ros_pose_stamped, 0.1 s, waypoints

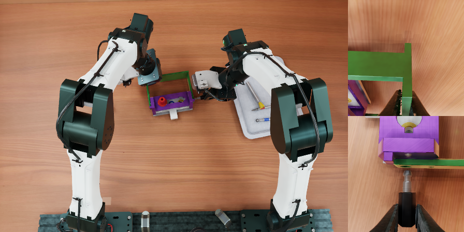R 380 -77 34, -9 50 -86, 99 17 0, 14. L 442 79 44, 6 -31 -95, 99 15 1, 5. Camera 17 19 892, 33 1 -95, -2 -100 -2
right_pose: {position: {x: 0.3796, y: -0.0766, z: 0.0339}, orientation: {x: -0.623, y: -0.737, z: -0.167, w: 0.201}}
right_gripper: {position: 0.0143}
left_pose: {position: {x: 0.4416, y: 0.0792, z: 0.0439}, orientation: {x: 0.642, y: 0.750, z: -0.101, w: 0.125}}
left_gripper: {position: 0.0047}

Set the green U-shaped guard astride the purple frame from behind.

right_pose: {position: {x: 0.3786, y: -0.0743, z: 0.0338}, orientation: {x: -0.624, y: -0.736, z: -0.163, w: 0.204}}
right_gripper: {position: 0.0000}
left_pose: {position: {x: 0.4414, y: 0.0794, z: 0.0351}, orientation: {x: 0.640, y: 0.752, z: -0.099, w: 0.122}}
left_gripper: {position: 0.0000}
